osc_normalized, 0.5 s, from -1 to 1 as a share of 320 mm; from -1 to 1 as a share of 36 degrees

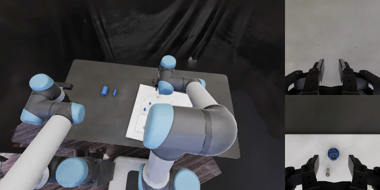R 530 -137 55, -3 0 -100, -13 -99 0, 48. L 310 381 140, 0 -1 -100, 0 -100 1, 25. Camera 40 -42 951, 44 3 -90, 10 -100 2

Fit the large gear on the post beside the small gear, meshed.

[0.000, -0.005, 0.000, 0.000, 0.000, 0.000, -0.12, 0.000, 0.000, 0.000, 0.000, 0.000, 0.000, 0.41]
